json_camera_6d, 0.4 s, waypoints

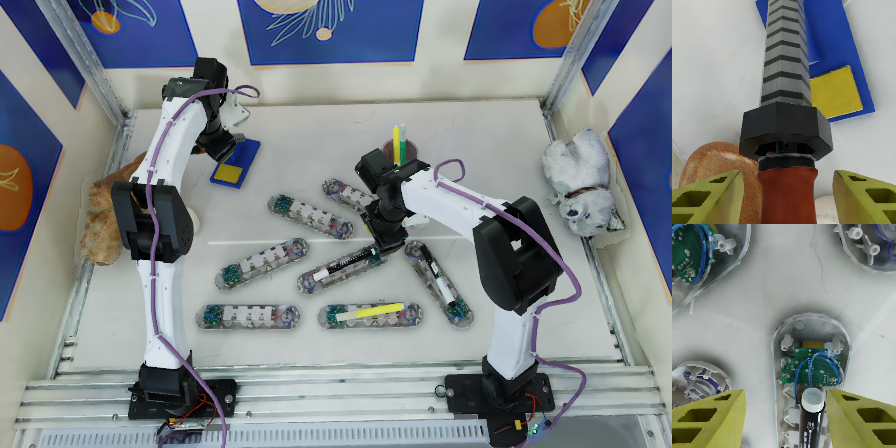R 89 32 1013, -14 43 89, 42 84 -34, 41. L -281 -177 1050, -18 19 97, 75 67 1, 45. Camera 956, -2 -50 -86
{"right": {"position": [0.089, 0.032, 1.013], "rotation": [0.896, -0.329, 0.297, 0.422, 0.838, -0.345], "gripper": 0.041}, "left": {"position": [-0.281, -0.177, 1.050], "rotation": [0.642, -0.722, 0.257, 0.746, 0.666, 0.009], "gripper": 0.045}}

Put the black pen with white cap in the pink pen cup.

{"right": {"position": [0.089, 0.031, 1.014], "rotation": [0.883, -0.355, 0.307, 0.448, 0.831, -0.329], "gripper": 0.042}, "left": {"position": [-0.280, -0.183, 1.039], "rotation": [0.639, -0.742, 0.203, 0.753, 0.657, 0.037], "gripper": 0.046}}
